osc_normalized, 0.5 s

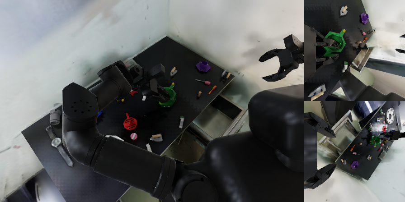R 408 -294 190, 33 47 -82, 93 -31 19, 94. L 425 147 78, -14 -69 -71, -98 21 -1, 23. Camera -29 326 767, 54 -12 -83, -21 -98 1

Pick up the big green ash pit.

[0.000, 0.000, 0.000, 0.000, 0.000, 0.000, -1.00, -0.009, -0.051, -0.052, 0.000, 0.000, 0.000, 0.59]
